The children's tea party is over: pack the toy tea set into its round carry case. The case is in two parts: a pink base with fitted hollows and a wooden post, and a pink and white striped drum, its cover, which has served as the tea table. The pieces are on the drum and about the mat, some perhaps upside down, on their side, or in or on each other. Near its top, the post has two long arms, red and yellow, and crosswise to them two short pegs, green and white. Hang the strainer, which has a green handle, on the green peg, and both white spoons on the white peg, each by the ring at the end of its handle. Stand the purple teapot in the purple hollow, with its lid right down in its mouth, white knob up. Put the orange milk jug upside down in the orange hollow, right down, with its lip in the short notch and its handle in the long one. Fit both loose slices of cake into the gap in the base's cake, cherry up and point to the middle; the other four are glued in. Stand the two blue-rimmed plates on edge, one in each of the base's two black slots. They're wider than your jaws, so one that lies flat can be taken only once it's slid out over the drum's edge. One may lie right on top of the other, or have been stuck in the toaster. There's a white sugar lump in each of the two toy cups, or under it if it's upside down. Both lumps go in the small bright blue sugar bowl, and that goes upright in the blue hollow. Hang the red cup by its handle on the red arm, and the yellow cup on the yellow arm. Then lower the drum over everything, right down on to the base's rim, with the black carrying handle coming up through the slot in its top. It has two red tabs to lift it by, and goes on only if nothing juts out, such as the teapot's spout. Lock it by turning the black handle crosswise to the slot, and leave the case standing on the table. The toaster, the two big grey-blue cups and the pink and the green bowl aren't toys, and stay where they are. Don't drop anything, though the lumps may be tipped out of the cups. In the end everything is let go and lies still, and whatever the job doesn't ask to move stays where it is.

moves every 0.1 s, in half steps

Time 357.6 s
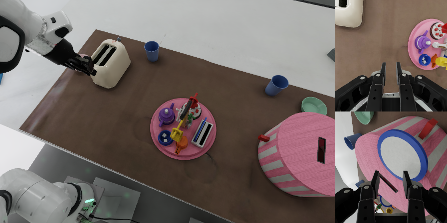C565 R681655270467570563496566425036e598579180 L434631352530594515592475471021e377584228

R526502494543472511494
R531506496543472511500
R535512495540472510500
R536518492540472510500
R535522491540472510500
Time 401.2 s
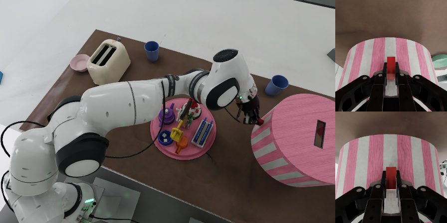C565 R667668279430564532458499409015e614590207 L588666320555580475542499591016e443608288

R367418529503502501490 L357426509503502507490
R370418530 L359428508502502506490
R371418532 L360430510502502506490
R371416534 L361432512
R371416534502502499490 L361434512
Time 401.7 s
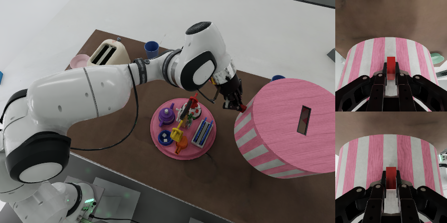C565 R645652285430563533456499410015e600581194 L567650327554580475543499590016e428594283

R374416535 L363434511
R374418535501502497490 L363436513500500506490
R374418535 L363438513
R385428535501502497490 L372448514501502504490
R395438533 L382458512
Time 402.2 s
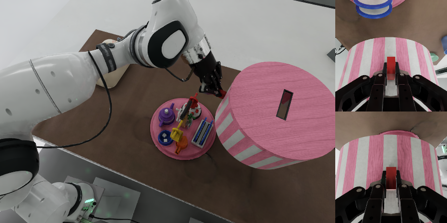C565 R623638290431564534456499410015e591578181 L545635334553580474545499589016e416586276

R407448532 L396468509
R410458533502504499490 L399476510
R407466537 L395482511
R407470537 L396486513
R403474538 L392494515501500504490
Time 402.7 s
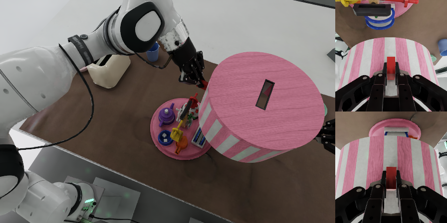C565 R607632295432565534455499411016e585577174 L529629339553581473546499589016e410583272

R401480539503504503490 L390500515
R401482539504504505490 L389504514
R401486539504504505490 L389506514
R399486538504504505490 L387508512
R401484537503504503490 L389508512499498503490
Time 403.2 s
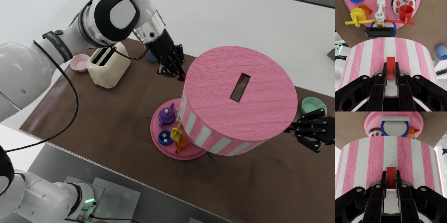C565 R589632300433565535454499411016e582577170 L513629345552581473547499588016e405582268

R399484538503504503490 L387508512
R399482538504504505490 L387508512
R401482537504504505490 L389506512499498503490
R401480537504504505490 L389506512
R401480539504504505490 L389506512498498501490
